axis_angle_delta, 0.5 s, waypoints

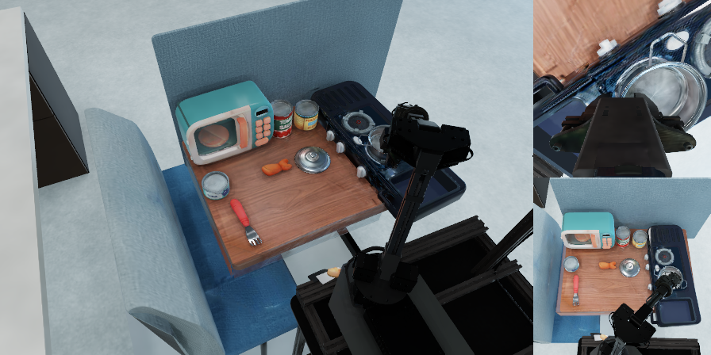R 273 -188 70, 17 -7 -98, 90 -40 18, 26. Camera -198 291 752, 58 -20 -78, -34 -94 0

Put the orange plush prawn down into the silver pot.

position: 0.8 4.2 4.9; rotation: 0.00 0.21 0.98 4.7; gripper: 2.7
